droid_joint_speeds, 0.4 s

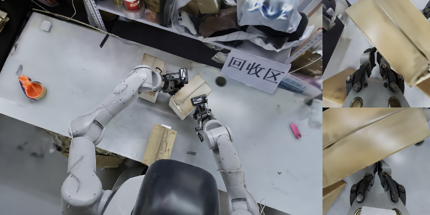R joints -62 -67 54 -105 -62 5 63, 481 -49 86, 57 41 -71, 59 -81 0, 0. L joints 35 -64 -42 -71 41 -40 -46, 544 63 102, 27 -65 -71, -93 -38 -1, 0. Camera 183 45 1206, 21 7 -98, 31 -95 0

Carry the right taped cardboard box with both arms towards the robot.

[0.14, -0.03, 0.05, -0.15, 0.06, 0.06, 0.29, 1.00, -0.13, 0.10, 0.02, -0.21, -0.29, 0.12, -0.26, 1.00]
